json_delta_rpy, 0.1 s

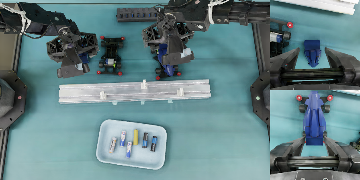R 178 -86 68, 2 0 -100, -20 98 0, 48. L 146 198 46, -1 0 -100, -21 98 1, 65. Camera -180 9 792, 27 0 -96, 0 -100 0

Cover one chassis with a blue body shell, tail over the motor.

{"right": {"position": {"x": 3.5, "y": -0.3, "z": -1.4}, "rotation": {"roll": -0.1, "pitch": 0.0, "yaw": -0.1}, "grip": 0.43}, "left": {"position": {"x": 0.9, "y": -0.2, "z": -4.7}, "rotation": {"roll": 0.0, "pitch": 0.0, "yaw": 0.3}, "grip": 1.00}}
